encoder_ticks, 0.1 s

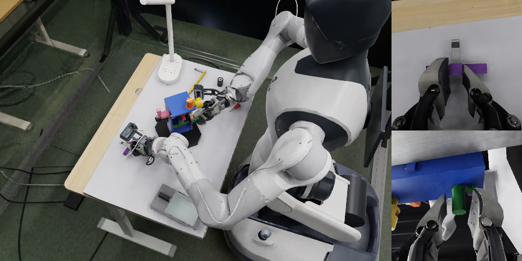R joints -38 -38 -14 -107 60 -29 -7, 384 15 123, 54 84 -1, -13 7 -99, 27. L joints 53 -58 -27 -80 31 33 -17, 601 181 47, 84 -10 -53, -12 -99 0, 14. Camera 110 743 1244, 19 -51 -84, -94 -35 0
1617,1612,1891,831,2732,1718,1969,27,2646,1390,1746,1134,2396,2419,1854,14

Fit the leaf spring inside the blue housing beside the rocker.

1617,1612,1891,831,2732,1718,1969,29,2641,1398,1743,1120,2396,2425,1847,0
